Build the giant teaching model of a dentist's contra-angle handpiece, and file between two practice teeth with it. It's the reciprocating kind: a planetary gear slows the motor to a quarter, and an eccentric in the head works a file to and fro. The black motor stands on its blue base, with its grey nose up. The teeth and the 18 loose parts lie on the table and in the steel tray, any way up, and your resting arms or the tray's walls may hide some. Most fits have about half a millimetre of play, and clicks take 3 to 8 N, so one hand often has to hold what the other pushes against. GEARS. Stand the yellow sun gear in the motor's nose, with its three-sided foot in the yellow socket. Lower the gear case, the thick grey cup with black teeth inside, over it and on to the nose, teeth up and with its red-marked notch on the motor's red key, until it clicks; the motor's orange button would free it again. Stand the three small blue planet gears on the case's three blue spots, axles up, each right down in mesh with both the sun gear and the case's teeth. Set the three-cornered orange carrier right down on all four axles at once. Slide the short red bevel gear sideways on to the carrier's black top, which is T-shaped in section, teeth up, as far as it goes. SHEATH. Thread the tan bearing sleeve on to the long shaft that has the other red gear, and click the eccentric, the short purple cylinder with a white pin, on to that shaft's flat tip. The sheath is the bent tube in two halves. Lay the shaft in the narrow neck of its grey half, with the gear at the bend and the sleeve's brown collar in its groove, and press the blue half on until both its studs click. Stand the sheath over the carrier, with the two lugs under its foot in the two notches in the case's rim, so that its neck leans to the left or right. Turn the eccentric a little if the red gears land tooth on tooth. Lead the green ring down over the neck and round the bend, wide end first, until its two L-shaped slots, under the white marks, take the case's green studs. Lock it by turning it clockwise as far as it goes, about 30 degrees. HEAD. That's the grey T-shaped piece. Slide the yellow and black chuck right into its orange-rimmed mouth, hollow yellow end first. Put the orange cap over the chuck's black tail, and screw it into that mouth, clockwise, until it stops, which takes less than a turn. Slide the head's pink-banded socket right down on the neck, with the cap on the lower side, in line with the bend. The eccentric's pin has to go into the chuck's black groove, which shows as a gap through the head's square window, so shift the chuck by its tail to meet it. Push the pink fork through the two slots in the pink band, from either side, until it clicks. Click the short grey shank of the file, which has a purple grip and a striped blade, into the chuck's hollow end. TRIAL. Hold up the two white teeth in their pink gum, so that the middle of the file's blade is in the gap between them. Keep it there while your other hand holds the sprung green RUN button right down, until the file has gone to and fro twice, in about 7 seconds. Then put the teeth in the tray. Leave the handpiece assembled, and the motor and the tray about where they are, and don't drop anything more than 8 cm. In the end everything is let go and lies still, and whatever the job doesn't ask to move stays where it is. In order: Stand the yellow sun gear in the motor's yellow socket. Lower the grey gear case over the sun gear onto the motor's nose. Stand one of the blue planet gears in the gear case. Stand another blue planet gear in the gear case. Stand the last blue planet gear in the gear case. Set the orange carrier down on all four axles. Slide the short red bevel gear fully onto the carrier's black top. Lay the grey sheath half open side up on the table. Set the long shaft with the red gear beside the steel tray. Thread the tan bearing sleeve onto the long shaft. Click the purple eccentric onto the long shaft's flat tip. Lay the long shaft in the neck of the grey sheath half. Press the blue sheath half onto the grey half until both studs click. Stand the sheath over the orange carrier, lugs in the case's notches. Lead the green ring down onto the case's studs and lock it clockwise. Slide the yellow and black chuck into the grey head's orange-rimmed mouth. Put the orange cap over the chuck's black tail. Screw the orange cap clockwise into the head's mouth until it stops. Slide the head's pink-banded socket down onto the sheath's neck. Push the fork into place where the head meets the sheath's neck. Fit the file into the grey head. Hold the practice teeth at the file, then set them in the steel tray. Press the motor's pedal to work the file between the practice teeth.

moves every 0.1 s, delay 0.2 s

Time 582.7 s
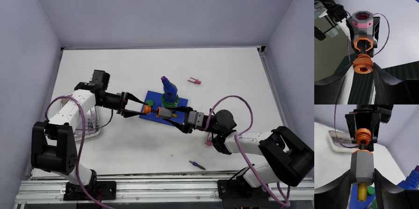C560 R507690348403483515521451585038 L492686349595530494521450584034

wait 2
L501502500
L502502500
L504503500
L504502500
L504502500
L504501501
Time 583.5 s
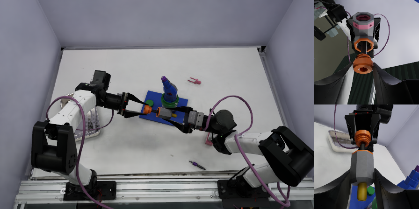C560 R507690348403483515521451585038 L492687349595530493521451584034

L503500501
L502500501
hold
hold
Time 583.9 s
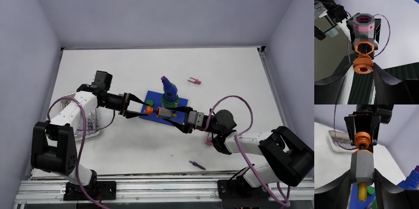C560 R507690348403483515521451585038 L494687349595530493521451584034

hold
L503501500
L507503499
L510503499
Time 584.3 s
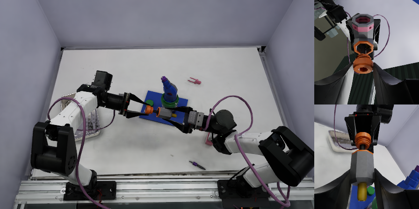C560 R507690348403483515521451585038 L494687349595530494521451584034

L511503501
L510502503
L510503503
L508502503
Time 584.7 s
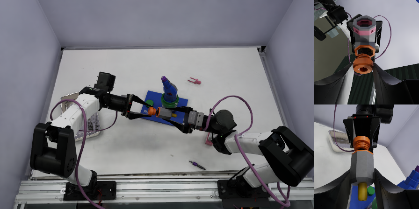C560 R507690348402483515521451585038 L497688348595530493522451584034

L508502502
L508501502
L507501502
L506501502
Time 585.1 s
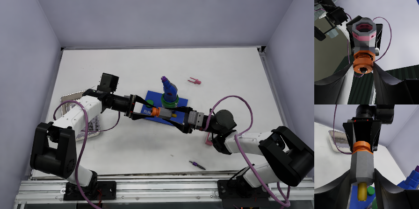C560 R507690348402484515521451585038 L499689348595530493522451585034

L504501501
L502501501
L502501500
L502501500
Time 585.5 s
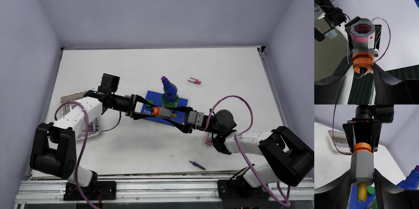C560 R507690349403483515522451585038 L500689349595530494521451585034

L502501500
L502501500
L502501500
L502501500
L502501499
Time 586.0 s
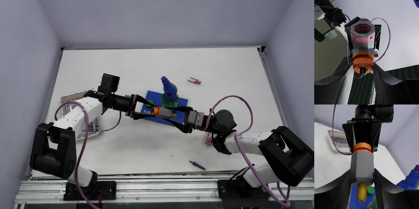C560 R507690349403483516522451585038 L500689349595530495521450584034

hold
hold
hold
L502501499504502499490
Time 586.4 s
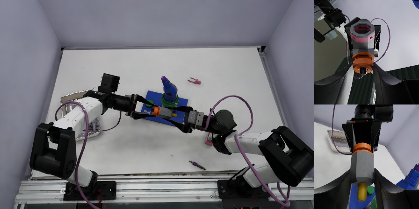C560 R507690349403483516522451585038 L500689349595531495520450584034

L503501500508504499490
L503501501516506498490
L503500501523509498490
L504499502527510498490
L504498502530511497490
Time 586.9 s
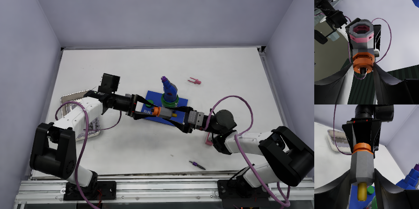C560 R508691349403484516522452585038 L500690349595531495522445581034

R499498500 L503498501530511497490
R499498499 L503498501530512497490
R499498499 L503498501531512497490
R499498499 L503498501530512498490
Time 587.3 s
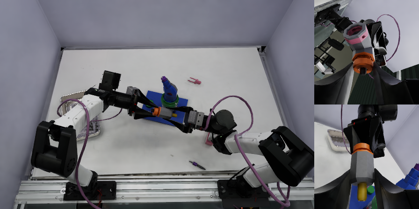C560 R508691349403484516522452585038 L501689350595531496527426562034

R499498499 L503498500530512497490
R499498499 L503498500530512497490
R499498499 L504497500530512497490
R499498499 L504497500530512497490
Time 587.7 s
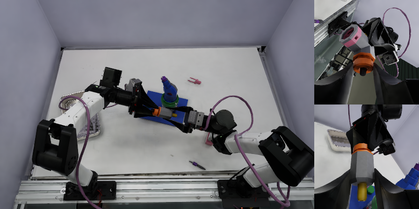C560 R508691349403484516522452585038 L501689350595531496531412537034

R499498499 L504497500530512497490
R499498500 L504497500530512497490
R499498500 L504497500530512497490
R499498499 L504497500531512497490
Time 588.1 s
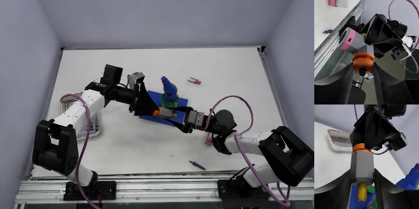C560 R508691349403484516522452585038 L501689350595532496532406510034

R499498499 L504497499531512497490
R499497499 L504496499531513497490
R499496499 L503495499532512497490
R499494500 L503493499532512497490
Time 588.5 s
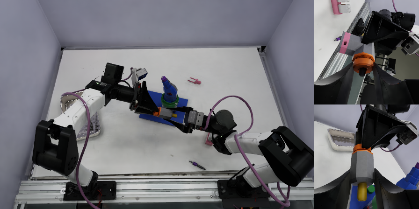C560 R508692349403485516522452585038 L502689350595532495530406483034

R498494499 L503493498533512496490
R498493499 L503492499533512496490
R499493499503500501490 L503492498533513496490
R499492500503500501490 L503491498532513496490
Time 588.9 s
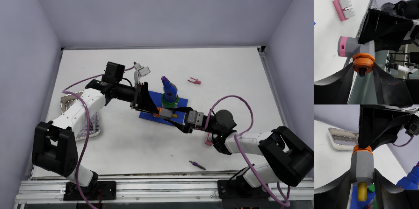C560 R508692349402485516522453585038 L502689350594532495527414456034

R499492500503500502490 L503491498532513496490
R499491500503500502490 L503490498532512496490
R499491500503500502490 L503490498532513495490
R499490499503500502490 L504490498532513495490
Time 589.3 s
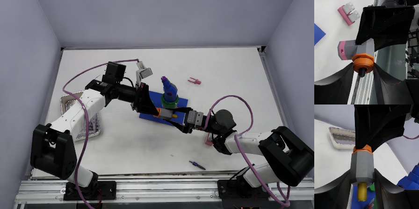C560 R508693349402486516521453586038 L502689350594533495522429433034

R499491499503500502490 L503490498532513495490
R499491499503499502490 L503490497532513495490
R499491499503499502490 L503491496532513494490
R498492499503499502490 L503492496532513494490
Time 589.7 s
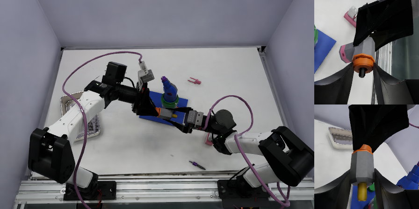C560 R508693349402486517522453586038 L502689350594534496514450415034

R498493499 L502494496530513494490
R499494499 L502495497528513495490
R499495500 L502495497525512495490
R499495500 L502496497523511495490
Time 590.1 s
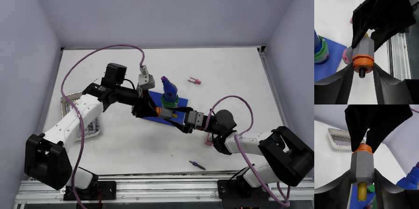C560 R508692349403485516522452585038 L503688349594534496505475403034

R498496500 L502497497519509496490
R499496500 L502497497516508496490
R499496500 L503497498514508496490
R499498500 L503498498513508496490
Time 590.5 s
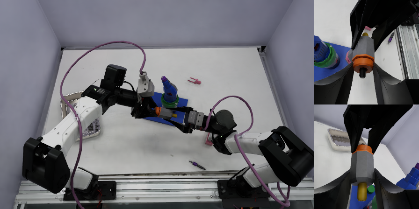C560 R508691349403484516522452585038 L502687349594534496498494400034

R499498500 L503498498510507496490
R499498499 L503498497507506496490
R499498499 L503498498505505497490
L503499498503504497490
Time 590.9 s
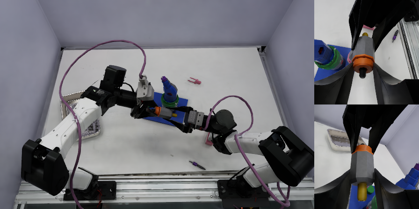C560 R508691349403484516522451585038 L502687349594534496494504400034

L503499498502504497490
L503499497502504497490
L503499498502504497490
L503499498502504497490
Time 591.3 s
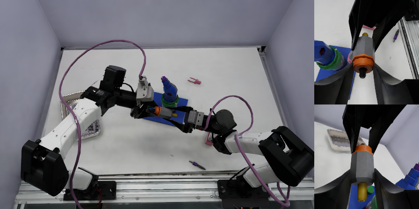C560 R508691349403484516522451585038 L502687349594534496494506400034

L503499498502504497490
L503499498502504497490
L503499498502504497490
L503499498502504497490
L503499498502504497490
L502499498501502498490
L501500499500501499490
L501500499500501499519
L502500500500502499519
L502501499500502499518
R502501503
R503500504 L502500499499502498500
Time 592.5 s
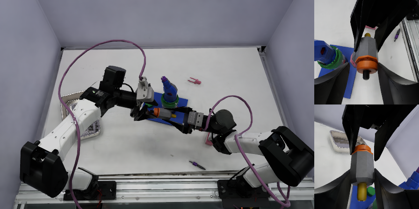C560 R507690348402484513520451585038 L502687349594535498495507400050

R503500504 L502500499499502498500
R503500504 L502501499499502498500
R503500504 L502500499499502498500
R502500504 L502501499499502498500
R502501504 L498498500491500498500
R502500504 L494495501483498498500
R502500504 L494495502476496498500
R502500504 L495495503471494498500
R503504503 L495494504469492499500
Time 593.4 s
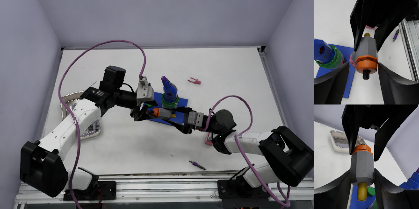C560 R507690348402483513520450585038 L502687348594535497496502400051

R503509502497501498490 L494492505469490499500
R502510502497501497490 L494490507469490499500
R502510501497501497490 L494491507469489499500
R502510501497501498490 L494491508469489499500
